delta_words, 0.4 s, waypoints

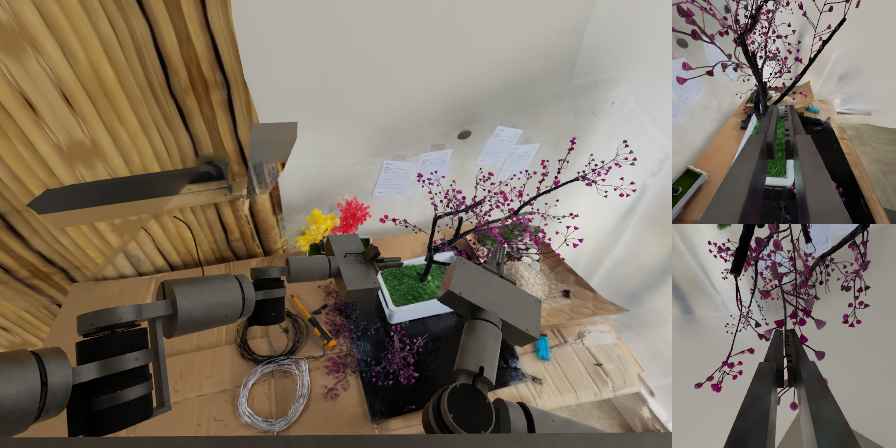R 293 468 362, 45 1 89, -86 -24 44, 2. L 130 590 426, 93 27 26, 27 -1 -96, 6. Base. Camera 911, -1 73 68, 100 1 0

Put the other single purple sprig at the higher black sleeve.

R right 2 down 1 away 3 close 2 L right 0 tipaway 0 B500500499
